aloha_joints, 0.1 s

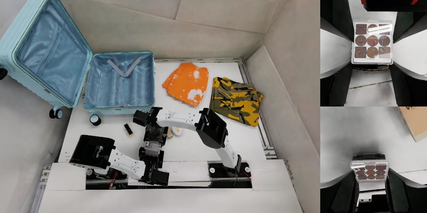R joints 65 122 95 -63 1 77, 137 66 42, 2 -2 -100, -20 -98 1, 62. L joints -101 92 34 -32 -60 -89, 87 79 20, 84 -16 -51, -19 -98 -1, 68. Camera -169 32 941, 51 0 -86, -1 -100 -1
[-1.766, 1.597, 0.595, -0.562, -1.040, -1.557, 0.71, 1.139, 2.134, 1.660, -1.101, 0.024, 1.350, 0.65]

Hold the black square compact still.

[-1.766, 1.597, 0.595, -0.561, -1.040, -1.557, 0.57, 1.157, 2.143, 1.633, -1.060, -0.004, 1.360, 0.49]
